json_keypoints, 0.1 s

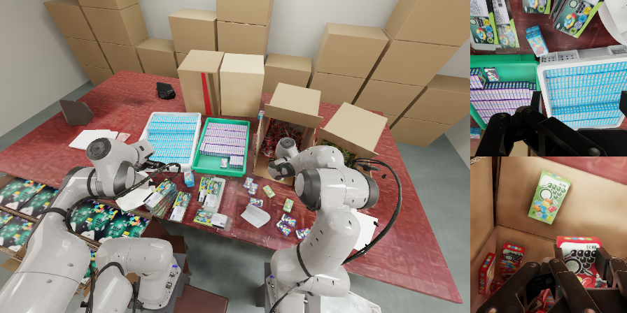R 632 -291 135, 35 -10 -93, 1 100 -10, 40. L 353 360 394, 47 2 -88, 2 100 3, 88. Camera -114 -45 1078, 64 4 -77, 9 -100 2
{"right": {"points": [590.3, -279.3, 247.5, 631.4, -320.5, 138.4, 632.2, -261.1, 132.5]}, "left": {"points": [295.8, 357.6, 500.1, 353.8, 413.9, 396.1, 351.5, 305.5, 392.8]}}

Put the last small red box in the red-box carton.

{"right": {"points": [630.7, -271.7, 242.3, 671.6, -297.3, 132.0, 673.8, -277.5, 130.1]}}
